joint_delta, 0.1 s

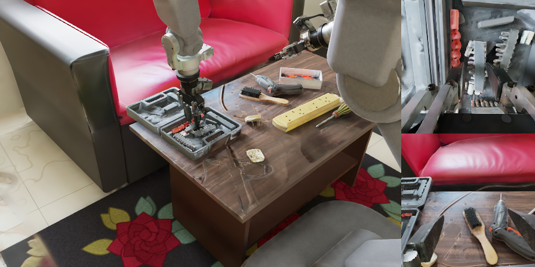R joints -90 68 24 115 19 -27 8, 423 -209 190, 81 13 -58, 16 -99 1, 88. L joints -18 -80 114 -63 -69 20 20, 472 98 25, 1 -10 -99, -99 -11 0, 33. Camera -305 683 705, 63 -50 -59, -62 -79 0

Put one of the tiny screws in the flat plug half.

L493507493488490512493499
